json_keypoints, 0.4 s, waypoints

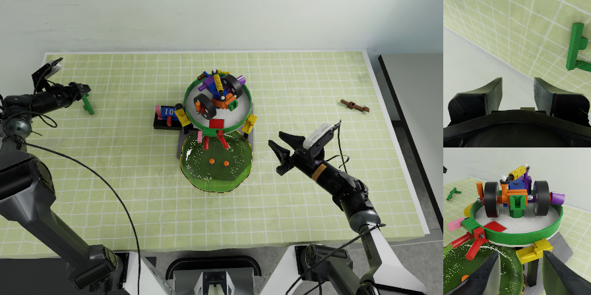R 301 -184 227, 75 61 -26, 63 -78 0, 33. L 531 412 147, 71 -33 -62, -8 84 -53, 38. Camera -3 1 868, 41 -4 -91, -4 -100 3
{"right": {"points": [210.7, -256.4, 257.7, 284.4, -163.0, 226.8, 317.7, -204.4, 226.9]}, "left": {"points": [445.6, 451.5, 221.4, 529.0, 436.7, 131.6, 533.4, 388.0, 162.3]}}

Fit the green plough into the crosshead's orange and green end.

{"right": {"points": [208.0, -256.7, 258.7, 282.0, -162.7, 230.0, 315.8, -204.7, 230.5]}, "left": {"points": [463.9, 495.6, 177.9, 545.6, 472.1, 88.3, 551.4, 426.8, 124.4]}}
